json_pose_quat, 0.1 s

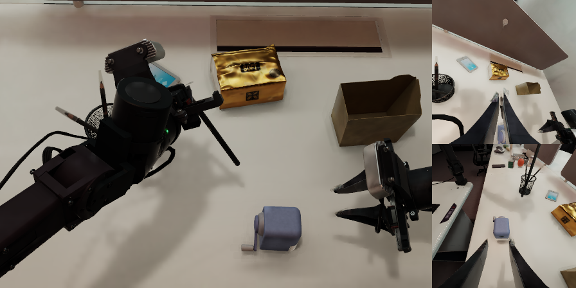R 345 -198 163, -3 86 -50, 100 2 -2, 33. L 445 52 278, 86 -27 -44, 1 -85 53, 9. Camera 27 4 866, 50 0 -87, 5 -100 3
{"right": {"position": [0.345, -0.198, 0.163], "rotation": [0.362, -0.609, -0.617, -0.342], "gripper": 0.033}, "left": {"position": [0.445, 0.052, 0.278], "rotation": [0.236, 0.839, 0.137, 0.471], "gripper": 0.009}}

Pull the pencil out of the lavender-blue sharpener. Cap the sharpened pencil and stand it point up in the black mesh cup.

{"right": {"position": [0.346, -0.199, 0.163], "rotation": [0.362, -0.610, -0.617, -0.341], "gripper": 0.034}, "left": {"position": [0.461, 0.072, 0.297], "rotation": [0.167, 0.850, 0.010, 0.500], "gripper": 0.000}}
